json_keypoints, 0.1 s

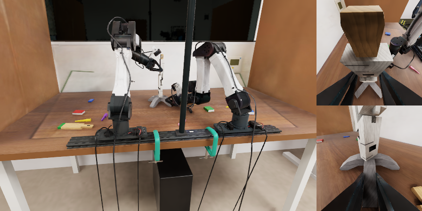R 385 -7 37, 66 71 -24, 73 -68 0, 26. L 426 39 222, 3 -87 -50, -100 -3 0, 44. Camera -597 174 378, 93 -11 -36, -12 -99 0
{"right": {"points": [305.5, -91.7, 66.5, 368.1, 9.1, 37.2, 401.6, -22.2, 37.2]}, "left": {"points": [422.3, 143.3, 281.4, 393.7, 38.1, 221.9, 457.6, 40.4, 221.7]}}

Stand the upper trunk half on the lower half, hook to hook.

{"right": {"points": [305.6, -91.7, 66.4, 372.4, 5.2, 37.3, 397.6, -18.2, 37.3]}, "left": {"points": [422.6, 148.9, 281.2, 400.5, 43.7, 221.8, 452.1, 45.5, 221.9]}}
